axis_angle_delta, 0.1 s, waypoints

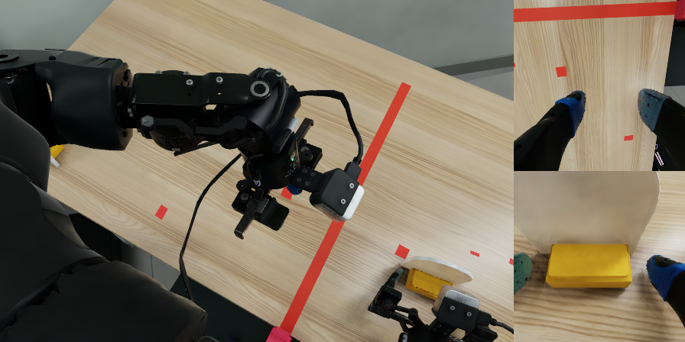R 263 -180 17, 88 9 -47, 10 -99 -1, 95. L 219 68 171, 0 -21 -98, -100 3 0, 44. Camera 44 14 675, 36 20 -91, 48 -88 0

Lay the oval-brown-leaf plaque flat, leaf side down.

right rotation: -0.80 0.36 0.47 0.4; gripper: 3.9
left position: -0.1 0.2 0.0; rotation: 0.84 0.52 -0.18 0.2; gripper: 4.5
